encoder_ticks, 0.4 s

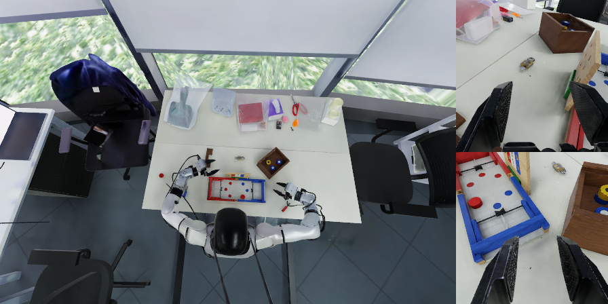R joints -60 -96 110 16 89 -46 62, 236 -242 93, 41 78 -48, 88 -47 -1, 37. L joints -42 60 -44 18 -62 -2 -48, 340 94 94, 40 -89 -22, -89 -43 13, 57. Camera 70 26 1122, 32 0 -95, 5 -100 1
1361,951,3295,2231,3064,1529,2759,37,1569,2734,1551,2247,1338,2025,1499,57

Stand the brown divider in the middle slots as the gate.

1361,951,3295,2231,3064,1529,2759,37,1596,2827,1574,2048,1249,2195,1791,58
